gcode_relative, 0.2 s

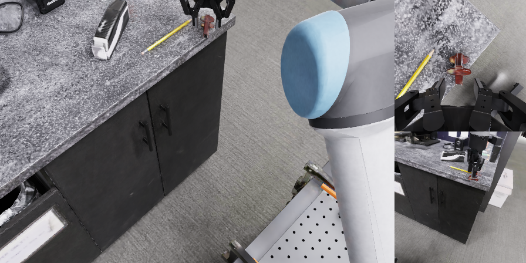R 779 -183 48, 0 -1 -100, -76 -65 1, 44. Camera 213 376 798, 39 -36 -85, -68 -73 0

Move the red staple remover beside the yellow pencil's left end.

G91 G1 X0.1 Y0.3 Z-3.2 A0.0 B-0.2 C-0.5 S44.4
